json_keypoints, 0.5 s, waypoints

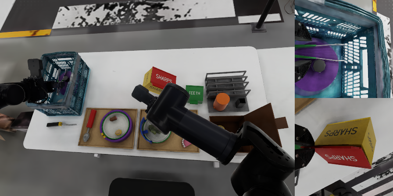R 500 -183 110, 67 -15 -73, 56 -54 63, 4. L 598 428 77, 57 16 -80, 8 -99 -14, 40. Camera 143 -205 858, 41 16 -90, 4 -99 -16
{"right": {"points": [419.7, -165.0, 196.8, 493.7, -176.2, 102.3, 507.0, -188.8, 117.1]}, "left": {"points": [529.8, 408.5, 173.1, 600.9, 398.4, 72.3, 596.0, 457.6, 80.8]}}

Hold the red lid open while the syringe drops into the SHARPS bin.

{"right": {"points": [418.9, -145.5, 189.2, 502.1, -160.7, 103.5, 514.5, -165.1, 118.6]}, "left": {"points": [529.8, 408.4, 173.2, 600.9, 398.1, 72.4, 596.0, 457.7, 81.0]}}
